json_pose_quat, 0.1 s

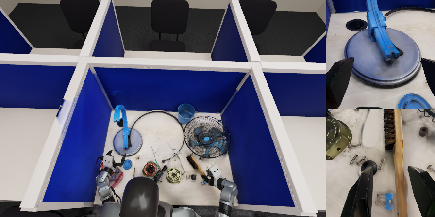R 205 -292 71, 46 54 -70, 59 -78 -22, 39. L 282 219 92, 92 -23 -32, -22 -97 6, 82. Camera 56 -48 1059, 49 2 -87, 7 -100 1
{"right": {"position": [0.205, -0.292, 0.071], "rotation": [0.216, -0.888, -0.252, -0.319], "gripper": 0.039}, "left": {"position": [0.282, 0.219, 0.092], "rotation": [0.088, 0.808, -0.074, 0.578], "gripper": 0.082}}

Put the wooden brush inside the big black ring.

{"right": {"position": [0.206, -0.292, 0.069], "rotation": [0.216, -0.888, -0.253, -0.318], "gripper": 0.038}}
